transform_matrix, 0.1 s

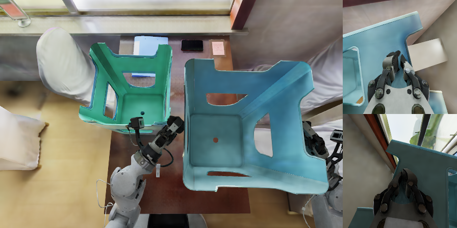R 464 -416 613, 84 41 36, 35 10 -93, 0. L 474 -37 609, 71 -65 28, -28 11 96, 0. Camera 303 -13 1205, 31 0 -95, 0 -100 0
right matrix: 0.417 0.354 0.838 0.464 -0.907 0.103 0.408 -0.416 0.058 -0.930 0.364 0.613; gripper: 0.000
left matrix: 0.648 -0.275 0.710 0.474 0.754 0.107 -0.648 -0.037 0.103 0.955 0.277 0.609; gripper: 0.000

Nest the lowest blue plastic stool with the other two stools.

right matrix: 0.442 0.420 0.792 0.472 -0.891 0.104 0.443 -0.392 0.104 -0.901 0.420 0.669
left matrix: 0.669 -0.314 0.674 0.477 0.732 0.119 -0.671 -0.044 0.131 0.942 0.310 0.670
